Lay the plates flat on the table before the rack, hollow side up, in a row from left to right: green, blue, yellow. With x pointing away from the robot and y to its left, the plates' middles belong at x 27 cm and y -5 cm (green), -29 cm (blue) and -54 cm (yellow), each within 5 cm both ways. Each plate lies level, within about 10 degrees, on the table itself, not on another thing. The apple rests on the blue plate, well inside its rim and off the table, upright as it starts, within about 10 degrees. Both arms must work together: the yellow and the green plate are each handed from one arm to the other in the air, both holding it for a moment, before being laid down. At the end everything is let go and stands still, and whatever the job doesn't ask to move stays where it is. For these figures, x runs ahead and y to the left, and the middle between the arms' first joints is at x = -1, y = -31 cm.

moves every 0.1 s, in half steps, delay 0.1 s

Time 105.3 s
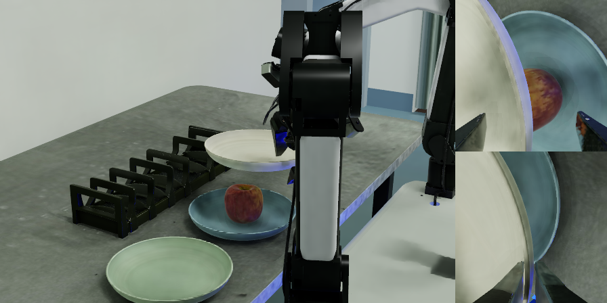C521 R530616563466580450548561564006 L526616527473579556535562429053

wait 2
L504484488
R500502502 L509468477
R508508517 L501450448502500500510
R516514533 L489444422502500500510
R535528564503498496496 L471456407500500500518
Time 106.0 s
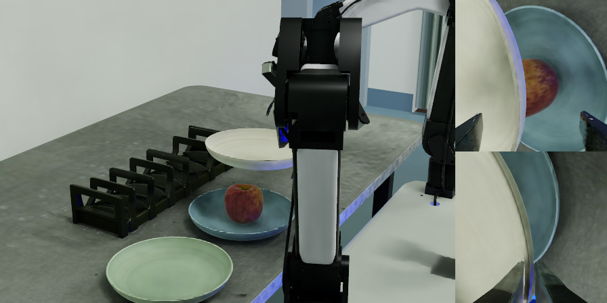C521 R530617565466579450547561564006 L527609520474578557534563430060

R547534583 L459476405496500499514
R558544599503494496496 L463488420494502501516
R562546602500492498496 L473492435496504499510
R564548604500492498496 L482496455496504499508
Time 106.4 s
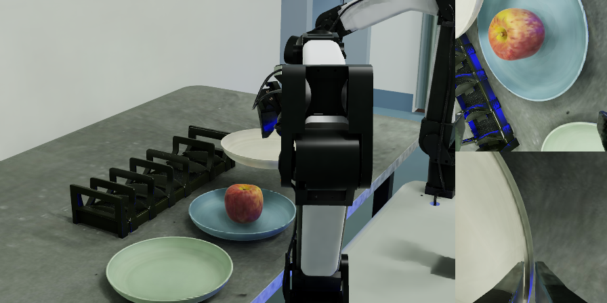C521 R540624585467581451549559564006 L519602503472577557535563431083

R564544602500490498496 L490496470
R559540595500490500496 L498498486
R556542587502490498496 L501498494
R544550559500492498496
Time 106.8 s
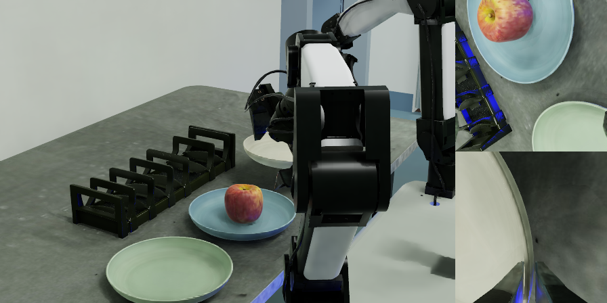C521 R549631602467581451547559566006 L518602499473578556534562430086

R531558537499494496496
R516552514
R510546503
R507532497
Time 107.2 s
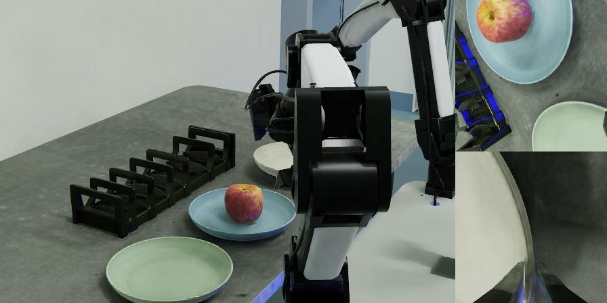C521 R553640610469581451545558568006 L518602499473578556534562430086

R507524495
R507514495
R509508495
R509506493
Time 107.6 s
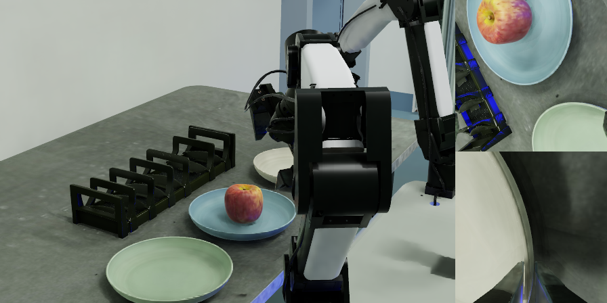C521 R553643610469581451544558568006 L518602499474578556534562429086

R509504493
R509504493
R509504493
R507504493
R505502497
R504502499
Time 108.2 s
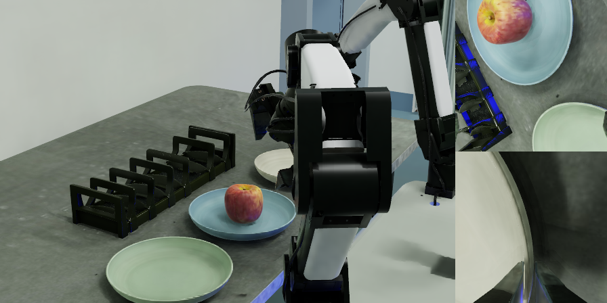C521 R554644609470581450545558568006 L518602499474578556534562429086

hold
hold
hold
hold
R500500500500500500514
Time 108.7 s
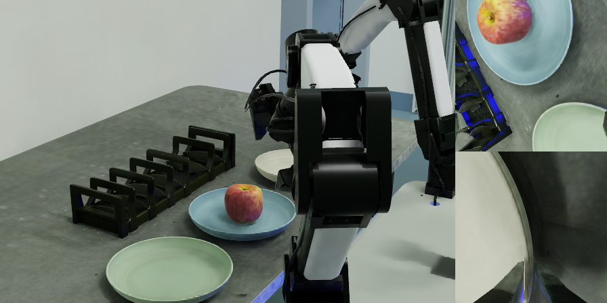C521 R554644609470581450545559567005 L518602499474578556534562429086

R500500500500500500513
R505486509500500500516
R509472520502500500508
R514446528502500500522
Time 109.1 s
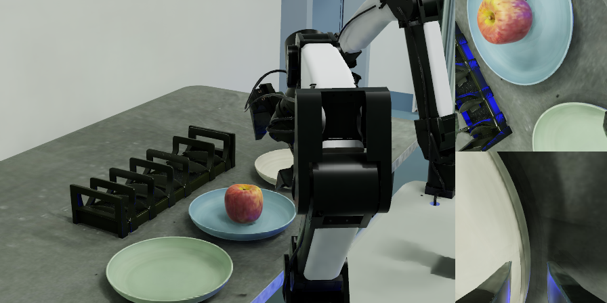C521 R555643610470581449546559567022 L518602499474578556534562430086

R518426531502498502519
R517414525500498502535
R516412516498498500526
R513422510500500500530
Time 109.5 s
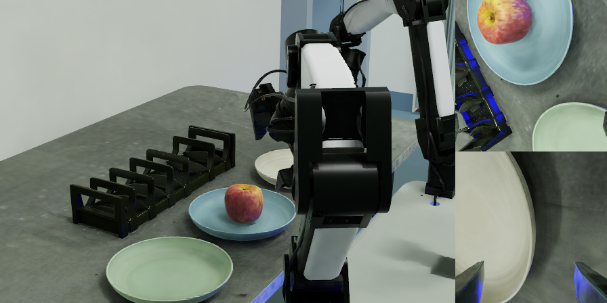C521 R557630616470581450545559567058 L518602499474578556534562430086

R511434508500500500517
R507454505500500500515
R503468505500500500508
R502482500
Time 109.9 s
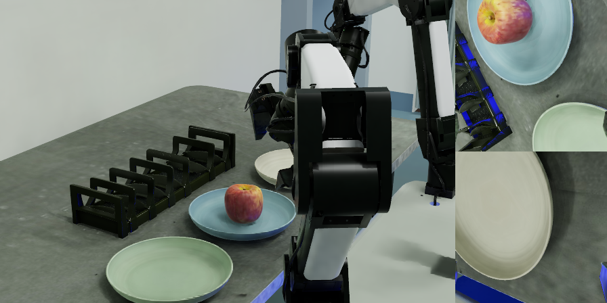C521 R559619618470581449546559567086 L518602499474578556534562430086

R500490500
R500496502
R498496502
R498496502
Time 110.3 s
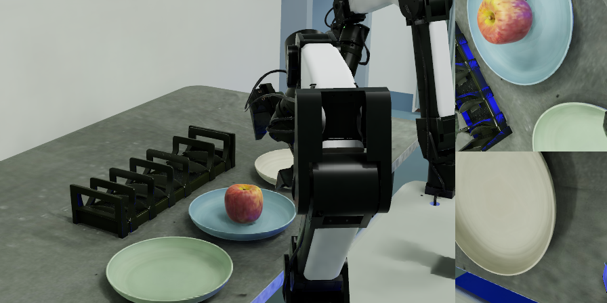C521 R559618618470581449546559567088 L518602499474578556534562430086

R498496502
hold
hold
hold
hold
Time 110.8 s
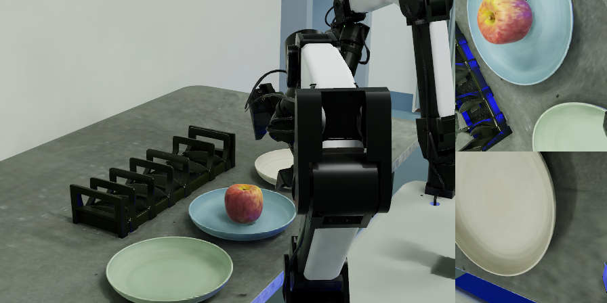C521 R559617618470581450546558567088 L518602499474578556534562430086

hold
hold
hold
hold
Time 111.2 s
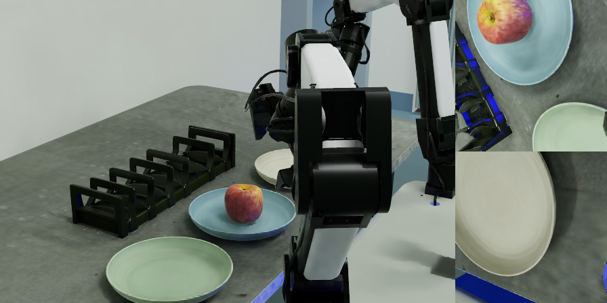C521 R559617618470581450546558567088 L518602499474578556534562430086

hold
hold
hold
hold
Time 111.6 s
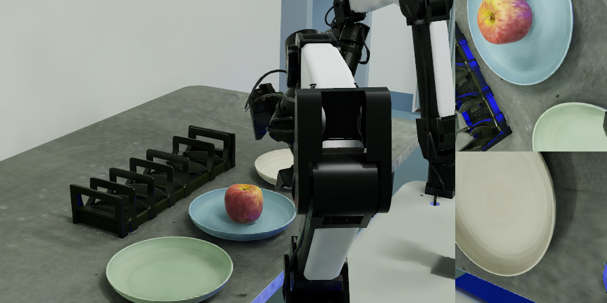C521 R559617618470581450546558567088 L518602499474578556534562430086

hold
hold
hold
hold
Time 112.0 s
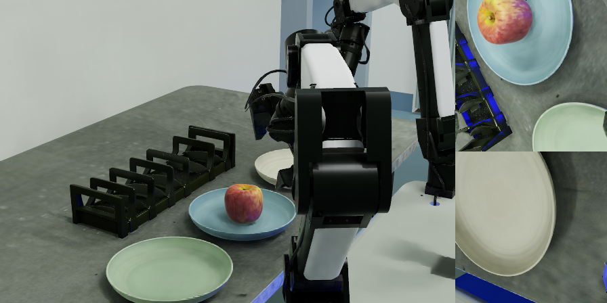C521 R559617618470581450546558567088 L518602499474578556534562430086

done
